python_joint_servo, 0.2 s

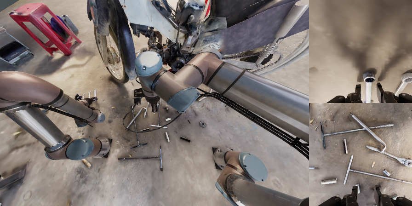R joints 139 -80 84 -94 -90 129, 268 41 305, 0 0 -100, 98 19 0, 32. L joints 97 -56 150 -228 -80 -9, 438 703 20, 66 24 -71, -34 94 0, 30. Camera 72 -2 782, 41 8 -91, 8 -100 -6
right.servo_j([2.429, -1.400, 1.462, -1.642, -1.565, 2.249])
right.gripper.move(0.032)
left.servo_j([1.685, -0.983, 2.626, -3.971, -1.401, -0.160])
left.gripper.move(0.030)

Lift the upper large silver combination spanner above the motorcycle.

left.servo_j([1.680, -1.109, 2.654, -3.878, -1.427, -0.133])
